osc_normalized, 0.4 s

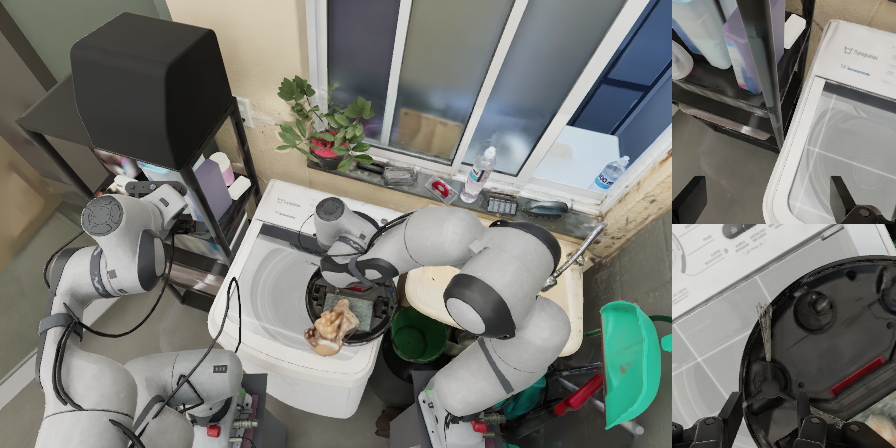R 395 -2 337, 14 -4 -99, -74 -67 -7, 42. L 350 389 593, 47 1 -88, 0 -100 -1, 88. Camera -171 9 1438, 53 -1 -85, -1 -100 1

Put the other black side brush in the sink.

[-0.011, 0.080, 0.004, 0.005, 0.009, 0.038, 0.05, 0.000, 0.000, 0.000, 0.000, 0.000, 0.000, -0.99]
